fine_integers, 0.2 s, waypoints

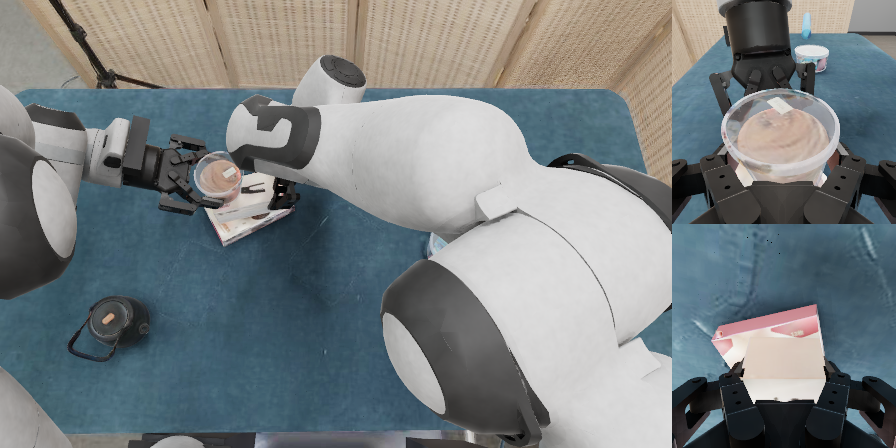R 513 142 56, -13 40 -91, -95 -31 0, 56. L 495 224 116, 3 -90 -43, -100 -4 0, 73. Camera 138 1 850, 36 1 -93, 5 -100 1
51342,14173,5580,-22976,16712,5154,5621,49464,22390,11589,15601,-14986,9876,7286

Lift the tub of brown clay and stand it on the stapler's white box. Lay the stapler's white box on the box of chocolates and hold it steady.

51342,14172,5580,-22957,16707,5144,1650,49494,20290,10543,15709,-14964,9940,3264
